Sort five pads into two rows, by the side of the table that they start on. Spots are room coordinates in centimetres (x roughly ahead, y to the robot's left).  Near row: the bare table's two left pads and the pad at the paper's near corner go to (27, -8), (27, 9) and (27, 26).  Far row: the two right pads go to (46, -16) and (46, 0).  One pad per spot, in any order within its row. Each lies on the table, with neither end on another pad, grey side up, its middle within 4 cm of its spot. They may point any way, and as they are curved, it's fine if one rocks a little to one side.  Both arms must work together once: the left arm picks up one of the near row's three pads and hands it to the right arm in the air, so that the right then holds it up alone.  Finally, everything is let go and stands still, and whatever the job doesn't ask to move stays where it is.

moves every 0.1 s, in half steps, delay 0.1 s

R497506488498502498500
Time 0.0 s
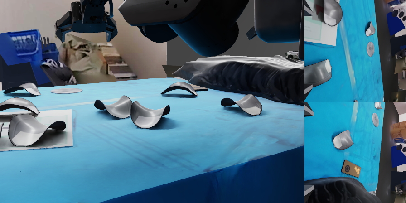C510 R589505566437558552566503575107e650496465 L456504477474556578595500531107e518494376

R493512477498504498500
R485522456496508496500
R483530442495510495500
R480534433495510495500e504482434
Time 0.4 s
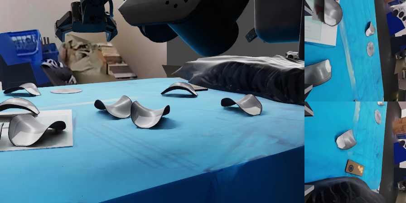C510 R587509559442561555570502571107e649495459 L456504477474556578595500531107e518494376

R482536433495510495500e508478434
R482538433493510493500
R482540433493510493500
R480540433495510495500
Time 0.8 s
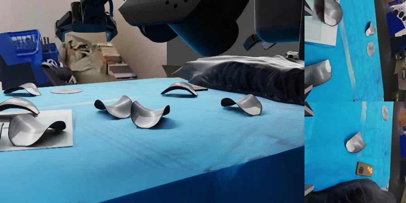C510 R584516547451565558576500565107e649491447 L456504477474556578595500531107e518494376

R480542433495510495500e515466445
R480544433493510495500e521466458
R483546436493510493500
R481548435493510493500
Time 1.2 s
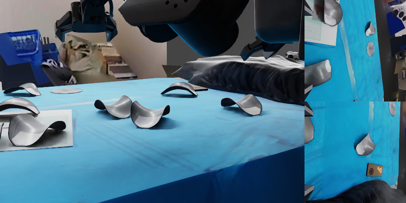C510 R581524536459568560581498558107e650485436 L456504477474556578595500531107e518494376

R481550435491510495500
R481550439491510495500e512478481
R482548446493510495500e519484494
R488532462496504496500
